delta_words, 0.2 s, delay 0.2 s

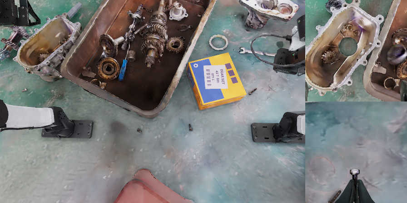R 403 621 320, 2 97 23, 96 5 -27, 4. L -422 410 398, 2 90 43, 100 0 -5, 98. Camera 705, -7 95 31, 100 8 0

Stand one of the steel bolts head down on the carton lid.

R left 60 up 46 near 8 tipnear 10 cw 12 tipleft 14 close 4 L right 0
